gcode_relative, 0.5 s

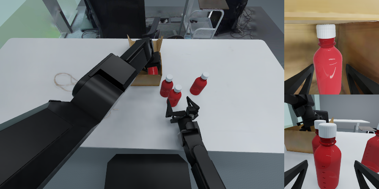R 475 -129 77, 99 14 1, 14 -99 1, 85. L 678 -24 51, 7 -27 -96, -2 -96 27, 59. Base. Camera 219 23 580, 50 2 -87, 0 -100 -2

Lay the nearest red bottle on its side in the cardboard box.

T1 G91 G1 X32.6 Y7.7 Z-3.8 A-0.2 B0.1 C0.7 S42.9
T2 G91 G1 X-4.9 Y14.6 Z59.4 A4.9 B-10.0 C1.2 S61.3
